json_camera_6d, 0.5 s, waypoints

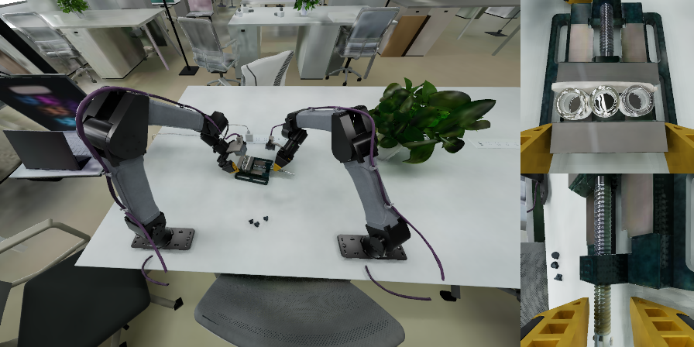R 69 -23 639, -57 81 15, 16 -7 98, 29. L -91 -50 655, 64 55 54, -25 81 -53, 80. Camera 554, -2 -55 -83
{"right": {"position": [0.069, -0.023, 0.639], "rotation": [-0.805, -0.587, 0.085, 0.157, -0.073, 0.985], "gripper": 0.029}, "left": {"position": [-0.091, -0.050, 0.655], "rotation": [0.731, -0.203, -0.652, -0.250, 0.808, -0.533], "gripper": 0.080}}

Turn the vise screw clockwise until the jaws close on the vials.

{"right": {"position": [0.059, -0.024, 0.629], "rotation": [-0.859, -0.487, -0.159, 0.236, -0.651, 0.721], "gripper": 0.040}, "left": {"position": [-0.091, -0.050, 0.655], "rotation": [0.730, -0.203, -0.652, -0.252, 0.808, -0.533], "gripper": 0.070}}
